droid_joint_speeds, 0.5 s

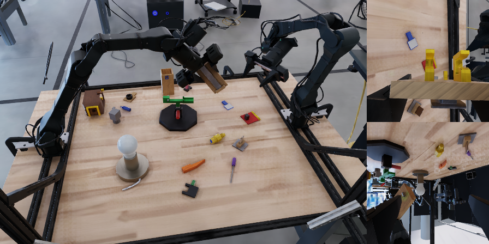R joints -75 80 51 -87 -57 60, 105 -288 180, -43 76 -49, -87 -50 0, 78. L joints 11 126 121 -39 -3 -78, 115 -121 206, 18 -68 -71, -9 -73 68, 60. Camera -659 95 726, 72 -11 -69, -15 -99 0

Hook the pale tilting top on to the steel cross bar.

[0.00, 0.00, 0.00, 0.00, 0.00, 0.00, 0.01, 0.10, -0.18, -0.31, 0.11, 0.28, -0.59, 0.76]
